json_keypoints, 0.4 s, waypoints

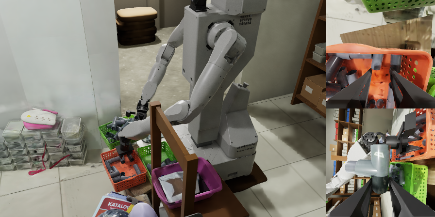R 430 -63 224, 36 93 -8, 10 -13 -99, 38. L 567 24 57, 4 -21 -98, -99 -15 -1, 43. Base. Camera 792 1455 1411, -27 -78 -56, -95 32 0
{"right": {"points": [386.2, -174.2, 233.8, 426.9, -59.2, 252.9, 432.9, -66.5, 195.6]}, "left": {"points": [562.8, 49.5, 174.3, 536.0, 19.4, 56.9, 598.6, 28.9, 57.3]}, "base": [0.0, 0.0, 0.000]}

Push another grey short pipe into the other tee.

{"right": {"points": [386.2, -174.2, 233.9, 428.8, -61.6, 234.1, 430.9, -64.1, 214.4]}, "left": {"points": [567.1, 55.1, 178.3, 540.1, 24.9, 60.8, 603.8, 34.7, 61.4]}}
